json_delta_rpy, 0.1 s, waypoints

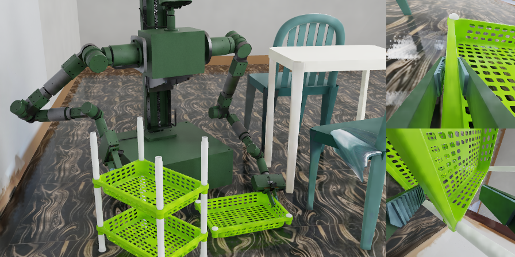R 320 -406 331, 78 -1 -62, 62 2 78, 86. L 445 320 51, 82 -22 -52, -19 -98 10, 19. Camera 1907 -905 1111, -83 44 -34, 47 88 0

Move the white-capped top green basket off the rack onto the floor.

{"right": {"position": {"x": -0.7, "y": 0.6, "z": 0.3}, "rotation": {"roll": 0.1, "pitch": 0.0, "yaw": 0.0}}, "left": {"position": {"x": -2.8, "y": 0.4, "z": -1.4}, "rotation": {"roll": 0.2, "pitch": 0.2, "yaw": 0.0}, "grip": 0.00}}
